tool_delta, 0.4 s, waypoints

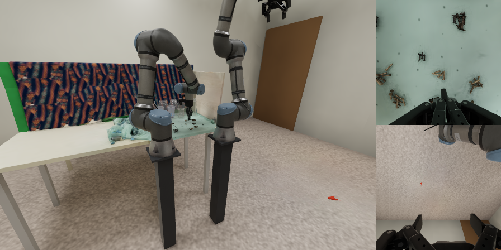R 510 -270 1033, 39 88 29, -52 -5 85, 88. L 10 397 1249, 0 100 0, -28 0 96, 0. Camera 445, 0 34 94, 100 0 0

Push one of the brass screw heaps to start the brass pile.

R500500500500500500500 L498496532500500498501
